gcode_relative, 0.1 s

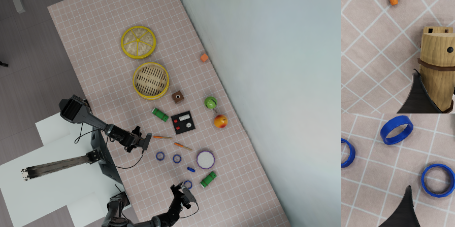R 362 -376 57, 47 20 -86, 26 -96 -8, 59. L 230 -17 76, 1 -2 -100, -71 -71 1, 37. Camera 407 -88 1199, 5 11 -99, 91 -42 0

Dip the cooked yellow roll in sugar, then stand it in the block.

T1 G91 G1 X-4.6 Y22.3 Z3.0 A3.0 B3.1 C-2.5 S53.3
T2 G91 G1 X6.3 Y20.3 Z4.6 A0.4 B0.1 C2.9 S31.3
